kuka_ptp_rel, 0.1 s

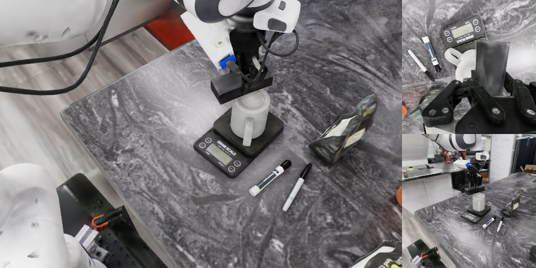R joints -25 -13 23 -124 5 113 13, 492 0 167, 1 -2 -100, 31 95 -1, 48. Camera 45 -351 779, 39 42 -82, 72 -69 0

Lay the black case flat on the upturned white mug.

PTP_REL {A1 -0.07, A2 0.22, A3 -0.24, A4 0.03, A5 -0.08, A6 0.15, A7 -0.08}
GRIP(8.0)
